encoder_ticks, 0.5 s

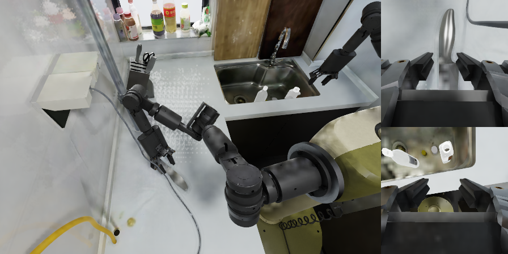R joints -6 64 42 -86 71 126 68, 447 -315 338, 12 -4 -99, -32 -95 0, 58. L joints -151 -90 44 -79 70 143 -142, 252 568 236, -43 -20 -88, -54 84 6, 45. Camera -79 558 1008, 54 -16 -82, -28 -96 0
1981,2773,2523,1067,2858,3482,2820,58,326,1022,2546,1145,2850,3675,428,45

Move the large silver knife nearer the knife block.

1981,2773,2523,1067,2858,3482,2820,59,329,994,2485,1121,2900,3621,458,47
